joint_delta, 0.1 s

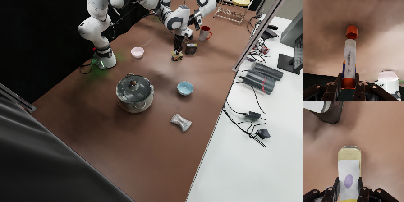R joints 0 31 38 -113 -27 135 3, 489 -161 85, 0 -1 -100, 77 -64 0, 35. L joints -31 33 -1 -100 -43 101 -43, 378 88 130, -65 -39 -65, 52 -85 0, 26. Camera 836 -1125 857, -29 46 -84, 85 53 0

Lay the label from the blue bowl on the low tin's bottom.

R528536478530478509530465 L500500500500500500500474
